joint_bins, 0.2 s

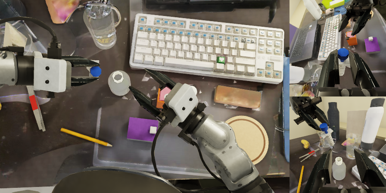R joints -14 -28 31 -18 27 2 19, 262 28 153, 51 86 0, 86 -51 -1, 39. L joints -49 97 -59 -12 -50 -23 -41, 259 115 188, 26 -84 -47, -92 -7 -38, 18. Camera 100 0 729, 23 3 -97, 14 -99 0

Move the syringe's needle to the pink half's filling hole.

128 128 128 128 128 128 128 128 128 133 128 112 105 144 146 0
